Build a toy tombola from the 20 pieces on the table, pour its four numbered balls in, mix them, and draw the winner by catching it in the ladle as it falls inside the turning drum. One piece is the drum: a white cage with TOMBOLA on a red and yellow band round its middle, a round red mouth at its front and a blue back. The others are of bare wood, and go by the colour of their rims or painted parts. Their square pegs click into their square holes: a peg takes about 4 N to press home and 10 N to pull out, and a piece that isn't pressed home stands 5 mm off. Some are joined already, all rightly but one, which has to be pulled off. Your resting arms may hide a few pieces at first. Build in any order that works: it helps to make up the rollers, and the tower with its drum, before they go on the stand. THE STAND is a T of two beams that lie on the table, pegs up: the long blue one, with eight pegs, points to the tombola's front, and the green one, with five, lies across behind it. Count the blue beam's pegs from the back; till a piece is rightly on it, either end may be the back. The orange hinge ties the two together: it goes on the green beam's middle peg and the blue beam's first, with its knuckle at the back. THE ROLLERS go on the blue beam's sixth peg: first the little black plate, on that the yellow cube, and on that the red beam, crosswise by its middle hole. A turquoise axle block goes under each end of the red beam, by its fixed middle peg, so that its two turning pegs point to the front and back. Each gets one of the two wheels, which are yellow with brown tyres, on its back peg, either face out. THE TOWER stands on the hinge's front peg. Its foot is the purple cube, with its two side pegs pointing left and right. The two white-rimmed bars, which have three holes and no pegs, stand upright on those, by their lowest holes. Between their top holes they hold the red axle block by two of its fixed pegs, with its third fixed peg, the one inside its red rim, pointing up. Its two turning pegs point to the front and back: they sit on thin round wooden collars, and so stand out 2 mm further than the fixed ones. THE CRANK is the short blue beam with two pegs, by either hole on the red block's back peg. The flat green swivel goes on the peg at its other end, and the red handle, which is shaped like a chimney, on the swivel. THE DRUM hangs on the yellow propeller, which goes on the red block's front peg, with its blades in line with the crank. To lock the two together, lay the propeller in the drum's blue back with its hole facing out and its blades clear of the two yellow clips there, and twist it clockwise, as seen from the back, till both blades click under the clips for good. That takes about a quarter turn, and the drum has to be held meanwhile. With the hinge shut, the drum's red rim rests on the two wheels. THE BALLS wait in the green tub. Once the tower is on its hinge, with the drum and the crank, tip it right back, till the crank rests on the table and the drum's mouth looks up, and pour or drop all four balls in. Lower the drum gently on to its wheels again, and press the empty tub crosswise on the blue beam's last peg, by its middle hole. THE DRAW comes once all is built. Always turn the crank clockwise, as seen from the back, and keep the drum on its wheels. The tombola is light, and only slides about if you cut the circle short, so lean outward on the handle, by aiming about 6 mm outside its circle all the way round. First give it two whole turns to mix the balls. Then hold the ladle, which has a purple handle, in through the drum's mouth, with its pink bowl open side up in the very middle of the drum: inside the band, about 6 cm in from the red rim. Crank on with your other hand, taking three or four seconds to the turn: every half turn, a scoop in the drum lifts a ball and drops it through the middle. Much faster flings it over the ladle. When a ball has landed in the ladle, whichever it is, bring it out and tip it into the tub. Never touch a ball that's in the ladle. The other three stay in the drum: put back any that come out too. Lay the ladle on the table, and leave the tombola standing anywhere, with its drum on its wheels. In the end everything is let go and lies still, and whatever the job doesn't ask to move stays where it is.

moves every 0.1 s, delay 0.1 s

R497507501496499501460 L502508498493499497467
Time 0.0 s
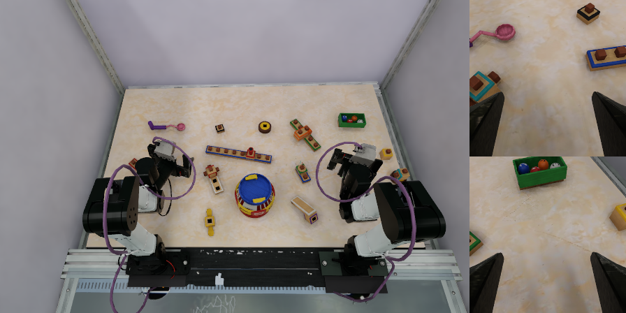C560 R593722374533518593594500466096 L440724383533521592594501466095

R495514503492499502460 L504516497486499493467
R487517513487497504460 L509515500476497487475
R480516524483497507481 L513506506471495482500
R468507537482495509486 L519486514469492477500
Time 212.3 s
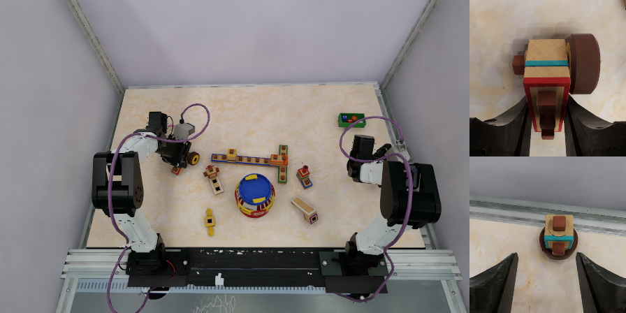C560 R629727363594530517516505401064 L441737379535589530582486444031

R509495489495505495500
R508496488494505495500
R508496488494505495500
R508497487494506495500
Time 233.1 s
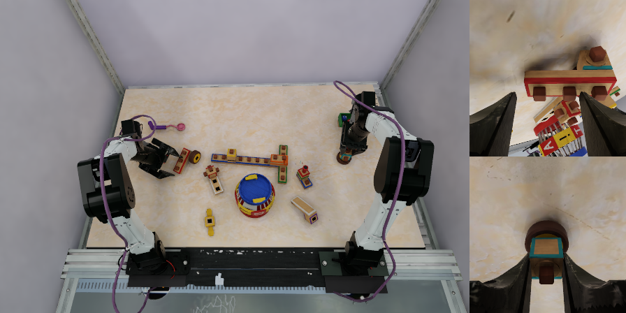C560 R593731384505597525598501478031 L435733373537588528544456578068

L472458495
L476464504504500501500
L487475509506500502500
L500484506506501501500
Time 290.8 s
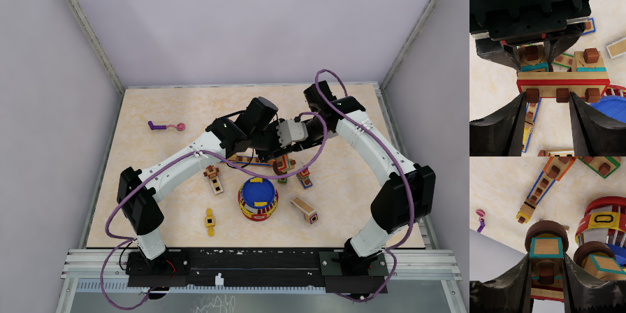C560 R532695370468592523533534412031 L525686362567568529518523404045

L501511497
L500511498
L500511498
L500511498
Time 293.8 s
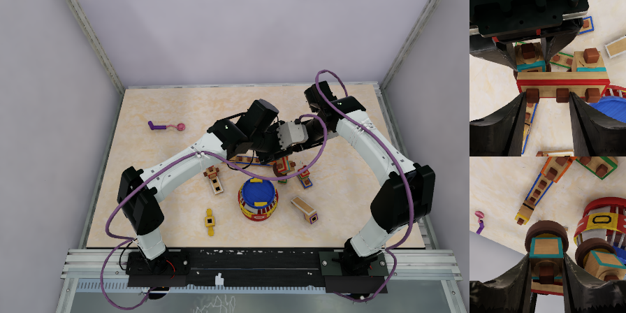C560 R532695370469592522533533412031 L525688361567569528517522404045

R494494501502499504490 L511496506508496488490
R492493500501498504490 L510494508511494484490
R490493498501497505490 L509493508513492483490
R489492497500497506490 L509492508514491483490
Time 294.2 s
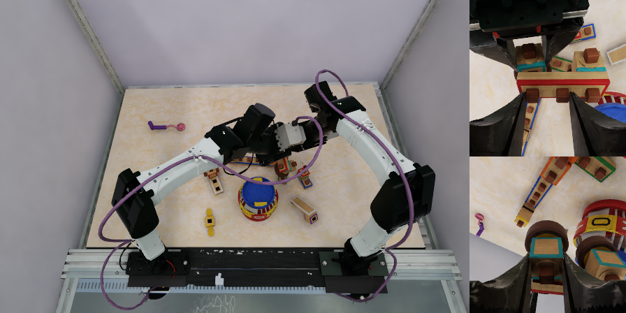C560 R533696370470593523533533412031 L525689361572561533522525406045

R488492496500497506490 L509494507514491485490
R487492495500496507490 L508495506513492486490
R482489491499495509490 L509499505510494489490
R477486487498493512490 L511503503507496491490
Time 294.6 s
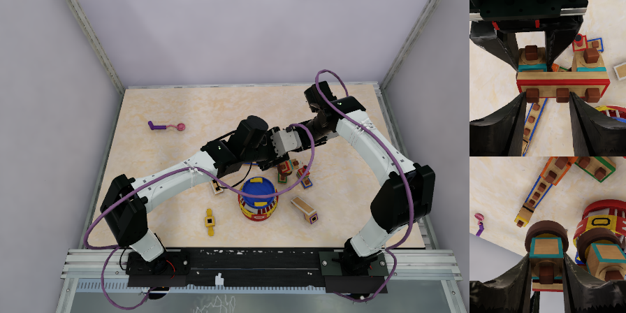C560 R533696370470593523533533412031 L526690362576551541529530409045

R472482484497491514490 L511505501504499495490
R467478480497490517490 L510508498502500497490
R468479481497490517490 L509507498
R468479481497490516490 L509507498
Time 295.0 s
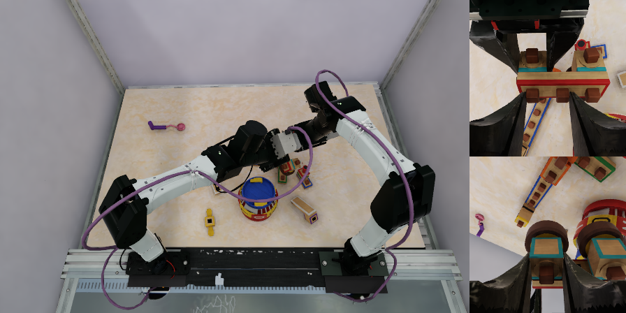C560 R533696370470593523533532411031 L527690362576547544532532410045

R468479481497489516490 L509507497
R468479481497489516490 L509507497
R479486488499493511490 L503504499501500499490
R490493496500496506490 L498501501502498499490
R495496498500498504490 L496500501502498499490
R499499501500499501490 L495499501502497499490
R498499500 L495499501502497499490
R498498500 L495499501502497500490
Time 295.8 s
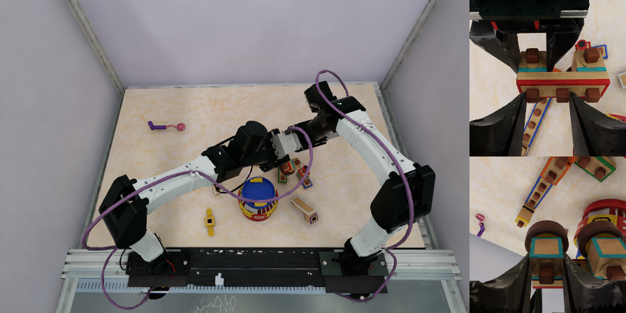C560 R533696370470593523533532411031 L527690362576547544532532411045

R498498500 L495499501502497500490
R498499500 L495499501502497500490
R498498500 L495499501502497500490
R498498500 L495499501502497500490
R498499500 L495499501502497500490
R498498500 L495499501
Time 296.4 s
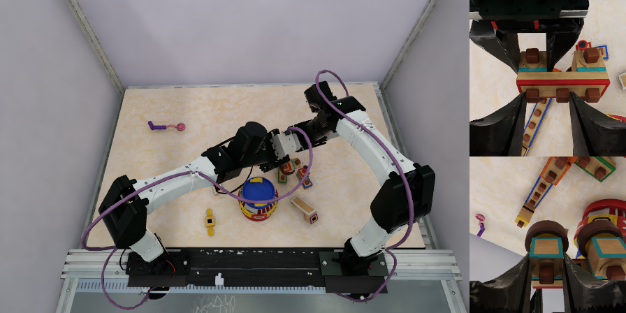C560 R533696370470593523533532411031 L527690362576546545533533411045

R499499500 L496499501
R499499501 L497499502
L497499503
L497499503
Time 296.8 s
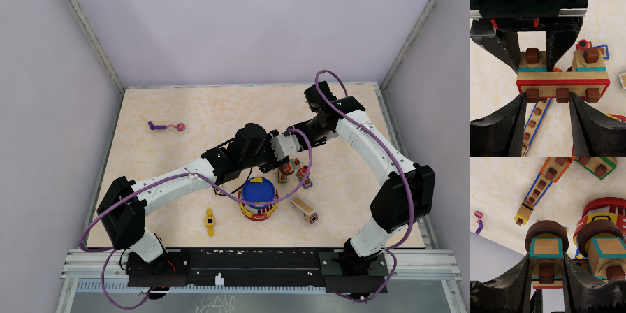C560 R532696370469592522534533412031 L526690362576546546533533412045

L498500502
hold
hold
R501500501500500500514
R500500500500500500514 L500501499
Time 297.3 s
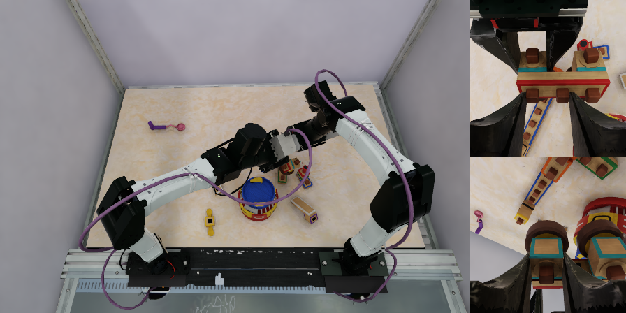C560 R532695370469592522534533412032 L526690362576546546534533412045

R501501500500500500512
R507507500500501496500 L505492501502501497490
R509507499499501495500 L506489502502501496490
R511506497498501495500 L506489502502501496490
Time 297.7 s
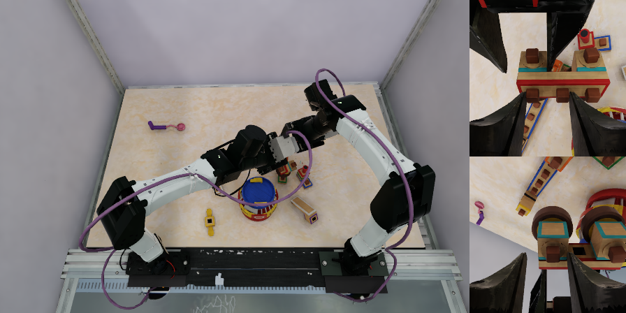C560 R530693369464591522534534412044 L524693361573550547534533412045

R516500494497500494500 L506490501501501496490
R521495491495499494500 L506490501501501496490
R529483487494498493500 L503495500495498495490
R539477483492498492500 L500499500490494495490
R545471482492500492500 L494505501480487494490
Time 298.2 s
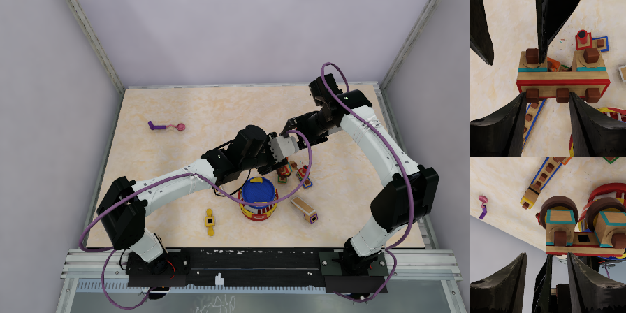C560 R532686370463590523535536413044 L525693361574550546535530411045

R547468482493501492500 L487512501470480494490
R530482488494502493500 L480514505463473493490
R512498494496502494500 L475515509458467492490
R502515494494501493500 L472512510458463492490
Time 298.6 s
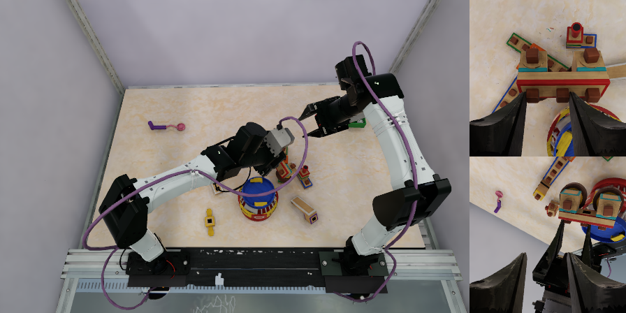C560 R542671370463589528532540414044 L522697360569558544551505414045

R499522494493500493500 L473511508458462491490
R503522496493501493500 L474509506459461492490
R507522498493502493500 L474507505460460492490
R509522499493503493500 L474505505460459492490
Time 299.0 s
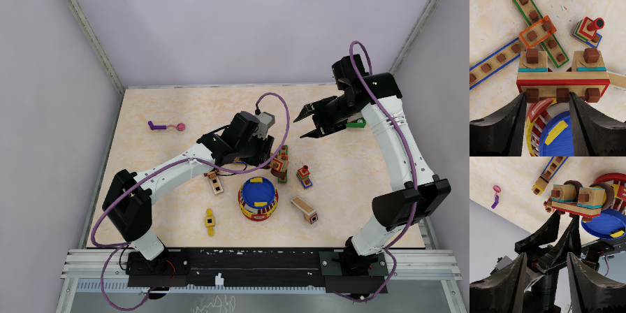C560 R539670368462589527534540415044 L514701364558570543577472442045

R509522499493503493500 L473504505461458492490
R509521499493503493500 L472503504462456492490
R509521499494502493500 L472503504463455493490
R509520498494502493500 L472502504464455494490
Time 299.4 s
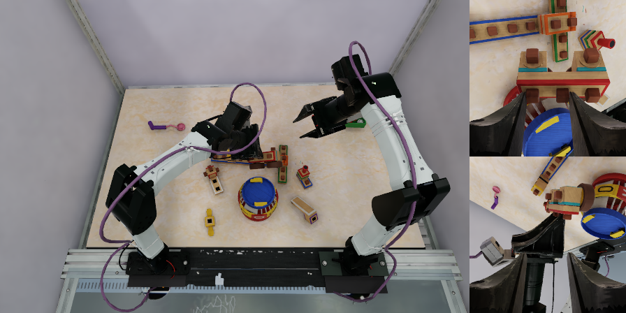C560 R539671369462589526534539414044 L507703366547580538588453489045

R508515497495502494500 L472501505465454494490
R507507498497502496500 L471500506466453495490
R504502498 L470500505466453496490
R502500498 L470500504467453496490
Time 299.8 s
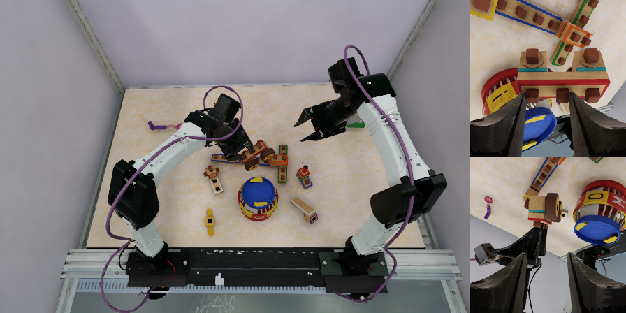C560 R541676368467592522534533412044 L500703370538587531578452541045

L469501504468452497490
L468502503468452498490
L467502504469451498490
L468505506472454498490
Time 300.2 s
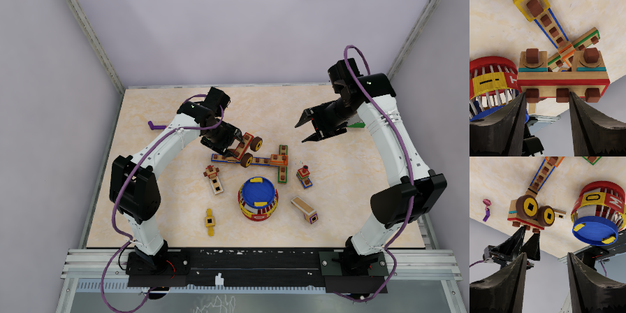C560 R541676368468592521534532412044 L492703373530593522548466581045

L468507507475457499490
L477512505483472500490
L485516504491486500490
L491515497494495501490
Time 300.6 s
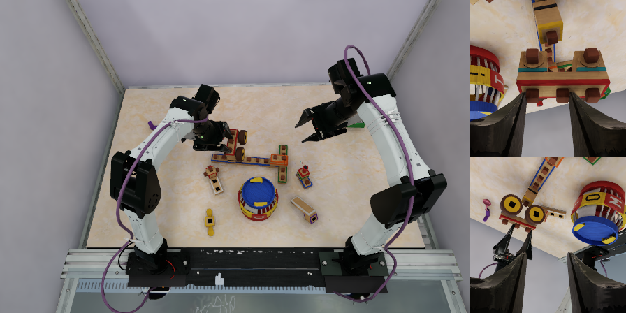C560 R541676368468592521534532412044 L485705377525596515514481597045

L492515492495499502490
L492512491494499502490
L492509492495499502490
L493507493495499501490
